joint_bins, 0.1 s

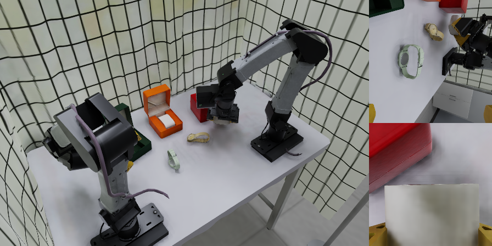R joints 55 82 43 -55 24 102, 167 -187 59, 30 -28 -91, -71 -70 -2, 60. L joints 12 81 38 -74 63 29, 159 195 133, -1 -91 -42, 1 -42 91, 93. Camera -374 388 750, 59 -43 -68, -59 -81 0

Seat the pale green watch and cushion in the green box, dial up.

133 126 129 128 129 119 135 128 128 128 128 128 128 255
